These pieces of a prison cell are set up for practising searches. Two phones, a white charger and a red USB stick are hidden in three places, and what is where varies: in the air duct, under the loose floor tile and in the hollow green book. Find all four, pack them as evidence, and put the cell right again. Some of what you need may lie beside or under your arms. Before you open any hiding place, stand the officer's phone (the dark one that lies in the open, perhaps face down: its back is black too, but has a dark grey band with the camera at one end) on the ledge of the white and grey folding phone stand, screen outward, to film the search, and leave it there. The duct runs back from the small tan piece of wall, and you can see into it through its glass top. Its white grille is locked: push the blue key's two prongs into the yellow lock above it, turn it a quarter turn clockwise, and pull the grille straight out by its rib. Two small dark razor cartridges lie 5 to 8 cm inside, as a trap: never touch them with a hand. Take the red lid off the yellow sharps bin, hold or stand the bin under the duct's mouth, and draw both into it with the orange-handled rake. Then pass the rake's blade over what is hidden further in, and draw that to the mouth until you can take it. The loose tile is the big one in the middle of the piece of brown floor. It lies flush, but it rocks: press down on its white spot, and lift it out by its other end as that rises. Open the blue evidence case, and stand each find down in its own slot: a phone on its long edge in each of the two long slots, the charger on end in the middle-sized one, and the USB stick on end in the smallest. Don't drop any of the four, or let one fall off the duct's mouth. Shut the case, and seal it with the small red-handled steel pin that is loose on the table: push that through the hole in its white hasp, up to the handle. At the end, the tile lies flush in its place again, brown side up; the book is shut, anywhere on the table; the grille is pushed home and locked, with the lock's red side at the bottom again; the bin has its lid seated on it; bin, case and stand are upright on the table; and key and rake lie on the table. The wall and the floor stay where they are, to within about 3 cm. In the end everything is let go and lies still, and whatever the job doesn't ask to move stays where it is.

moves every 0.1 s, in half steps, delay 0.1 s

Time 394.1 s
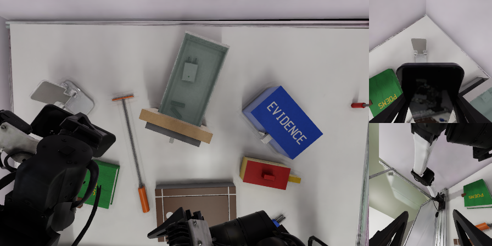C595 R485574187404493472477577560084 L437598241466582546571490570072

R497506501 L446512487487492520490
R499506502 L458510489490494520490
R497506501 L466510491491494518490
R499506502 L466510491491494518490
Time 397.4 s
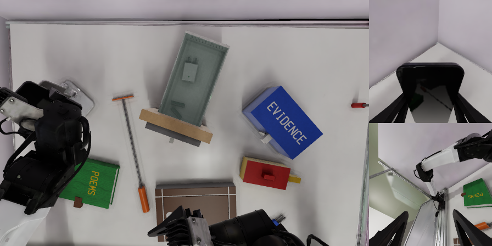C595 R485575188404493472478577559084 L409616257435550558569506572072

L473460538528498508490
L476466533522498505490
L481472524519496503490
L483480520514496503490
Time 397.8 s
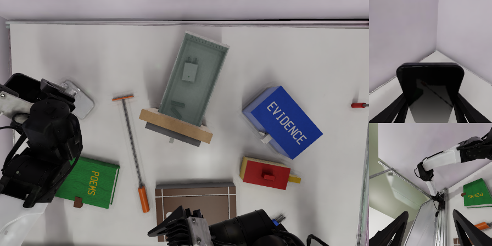C595 R485575188404493472478577559084 L406613261435544562570503571072

L484488519511496501490
L481494519509496500490
L479498523509496500490
L481500524509496500490
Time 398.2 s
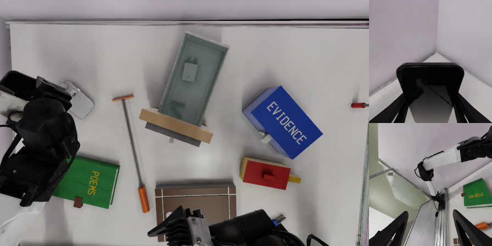C595 R485575188404493472478577559084 L405613262434543562569503572072

L488500523509498500490
L493500521510498498490
L499496520510498498490
L497496519510498498490
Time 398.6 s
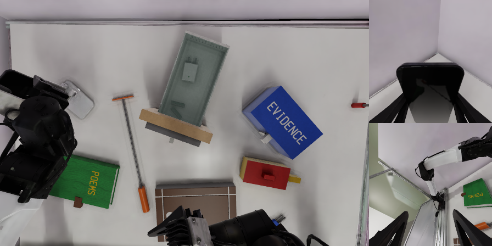C595 R485575188404493472478577559084 L403613262433542561569504572072

L498496517510498498490
L498496517510498498490
L498496517510498498490
L498492512507498499490
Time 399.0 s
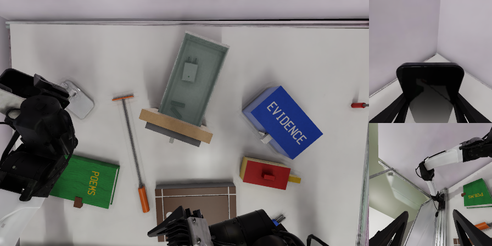C595 R485575188404493472478577559084 L403614264434542562569502572072

L498490508
L498490504
L498494499
hold
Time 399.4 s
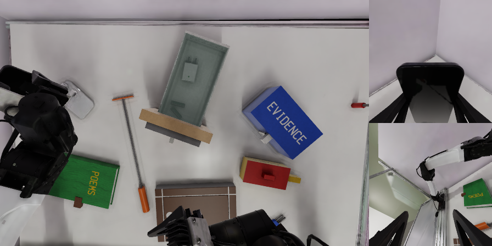C595 R485575188404493472478577559084 L403613265433540563569500573072

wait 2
L503510495
L505518494
L507526490
L510532489
L509538487
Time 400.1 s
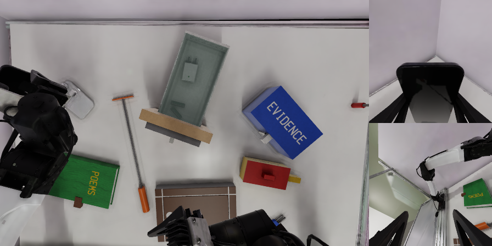C595 R485575188404493472478577559084 L403613265433539563568499573072

L509542487
L509542487
L511544488
L511540488
